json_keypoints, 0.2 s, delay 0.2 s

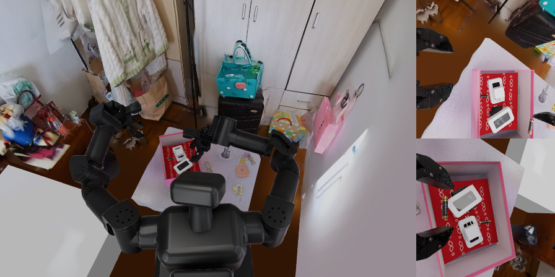R 456 51 138, 0 49 -87, 100 0 0, 43. L 587 316 170, 8 -42 -90, -98 -19 0, 25. Camera -184 -10 1304, 53 -2 -84, -3 -100 1
{"right": {"points": [456.0, -7.2, 243.0, 424.8, 51.3, 138.2, 487.5, 51.1, 138.1]}, "left": {"points": [576.9, 365.7, 278.5, 564.7, 311.3, 169.9, 609.3, 319.8, 170.1]}}

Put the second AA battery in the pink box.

{"right": {"points": [440.3, 50.7, 231.4, 425.8, 110.0, 127.5, 445.7, 111.5, 127.6]}, "left": {"points": [576.7, 365.7, 278.5, 564.3, 311.2, 169.8, 609.7, 319.9, 170.1]}}
